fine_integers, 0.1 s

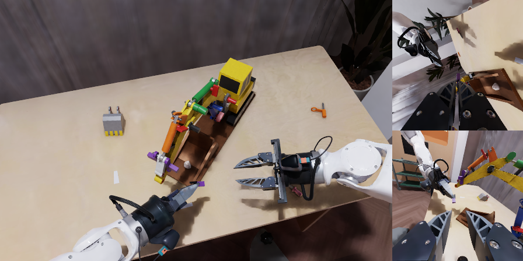R 354 -115 148, 23 93 -29, 97 -18 19, 29. L 361 8 124, 48 -86 -17, 27 33 -91, 2. Camera 84 62 819, 52 -12 -84, -23 -97 0
35386,-11463,14751,-15225,-14579,-13207,2884,36059,762,12440,-1066,20476,-15512,230

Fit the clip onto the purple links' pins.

35309,-11584,14075,-14934,-15149,-13492,2972,36223,-215,12109,-842,20107,-16042,0
